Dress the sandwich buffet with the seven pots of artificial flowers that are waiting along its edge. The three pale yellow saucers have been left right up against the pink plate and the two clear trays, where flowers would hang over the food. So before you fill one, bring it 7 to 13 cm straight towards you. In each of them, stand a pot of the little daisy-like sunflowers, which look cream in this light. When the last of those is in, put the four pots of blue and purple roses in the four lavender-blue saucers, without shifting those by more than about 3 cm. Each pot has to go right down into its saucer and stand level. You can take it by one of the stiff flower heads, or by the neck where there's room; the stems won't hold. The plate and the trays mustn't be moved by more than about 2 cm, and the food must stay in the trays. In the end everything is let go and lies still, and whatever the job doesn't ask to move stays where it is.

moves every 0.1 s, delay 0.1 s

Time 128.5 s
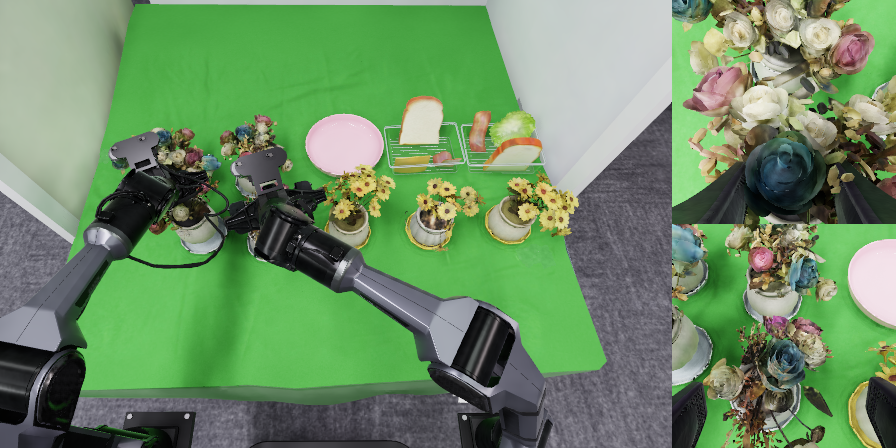C562 R473653347479571567595498532084 L421665359472578556589500545042

L502516502
L502516501
L502516500
L502515499
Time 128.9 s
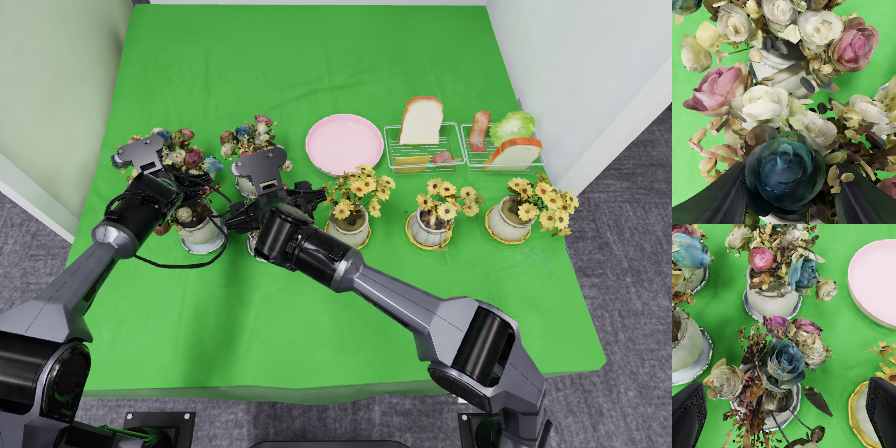C562 R473653347479571567595498532084 L421669360472578556589500545042

L502514499
L502514499
L502515498498502501490
L502512498498502501490
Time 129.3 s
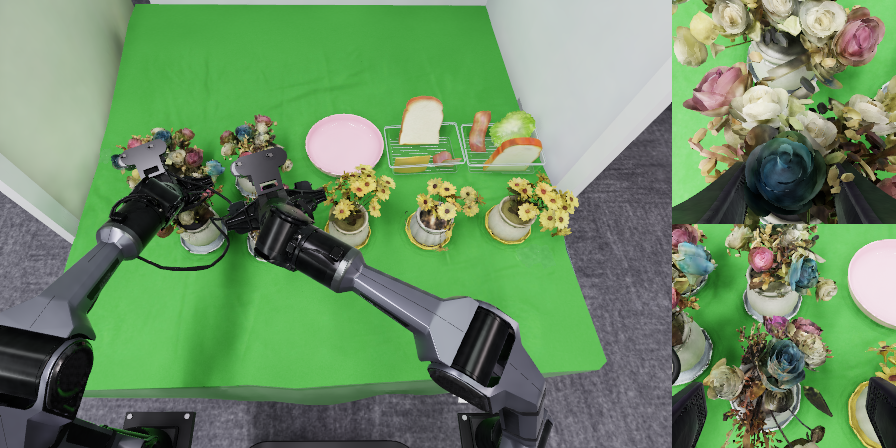C562 R473653347479571567595498532084 L421671360472578556589499545042

L501509498
L501507498
L501506498
L500506498
L500506498
L500505498
